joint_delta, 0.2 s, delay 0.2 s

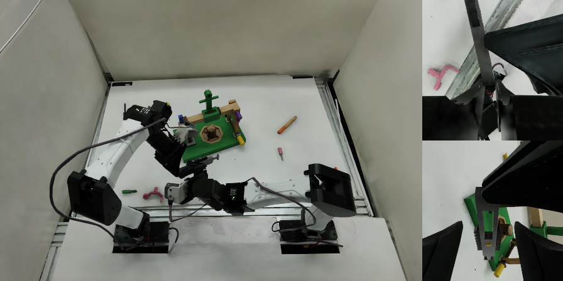R joints 82 94 55 15 30 -47, 169 123 177, 61 71 -35, 58 -9 81, 65. L joints -21 83 77 -84 30 26, 166 164 202, -17 -47 -86, -69 -57 45, 15. Camera -191 23 964, 53 2 -85, -1 -100 -3

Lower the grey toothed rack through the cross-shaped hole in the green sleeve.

R485519508511480496501 L500500500500500500485
